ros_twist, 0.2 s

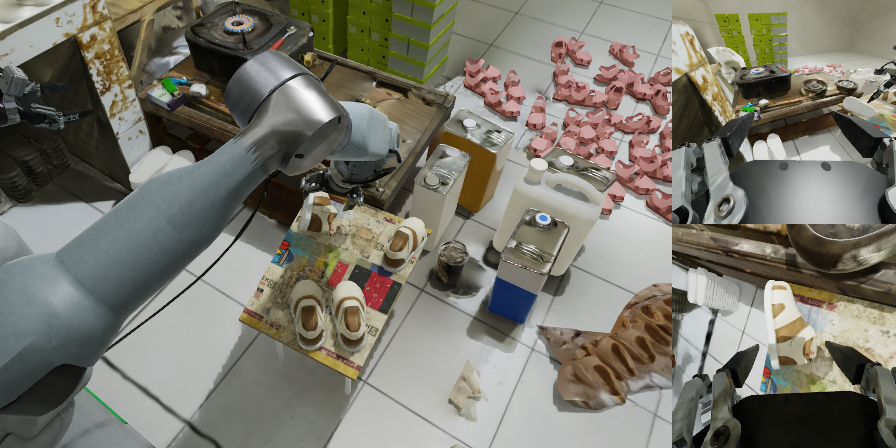R 605 -129 70, 8 40 -91, 47 -82 -32, 91. L 418 335 276, 93 -24 -28, -26 -97 -2, 101. Camera 5 -572 927, 52 35 -78, 56 -83 0

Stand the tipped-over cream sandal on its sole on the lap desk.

right_twist: {linear: {x: 0.003, y: 0.025, z: -0.055}, angular: {x: 0.00, y: 0.00, z: 0.00}}
right_gripper: {position: 0.091}
left_twist: {linear: {x: 0.000, y: 0.000, z: 0.000}, angular: {x: 0.00, y: 0.00, z: 0.00}}
left_gripper: {position: 0.101}
